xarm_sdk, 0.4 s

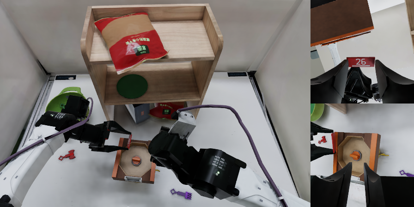R 221 -5 263, 71 29 -64, -2 -90 -43, 20. L 266 101 215, 4 -76 -65, 96 -16 25, 47. Camera 0 11 831, 56 -2 -83, -1 -100 2
right.set_servo_cartesian([221.4, -4.7, 263.2, -146.4, -39.2, -24.1])
right.set_gripper_position(191)
left.set_servo_cartesian([266.4, 101.2, 214.9, 158.9, 46.1, 65.2])
left.set_gripper_position(445)

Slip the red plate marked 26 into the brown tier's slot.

right.set_servo_cartesian([221.4, -4.7, 263.3, -146.3, -39.2, -24.2])
left.set_servo_cartesian([268.0, 89.5, 239.7, 158.0, 51.4, 64.9])
left.set_gripper_position(24)
